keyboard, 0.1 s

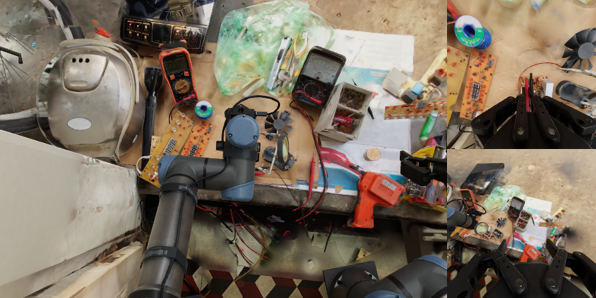R 398 685 93, -7 87 48, 98 -1 17, 88. L 43 1074 148, 0 100 0, 100 0 -4, 9. Camera 1115, 0 99 14, 100 0 0

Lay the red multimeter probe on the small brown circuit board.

R> x1 L> f1 x9
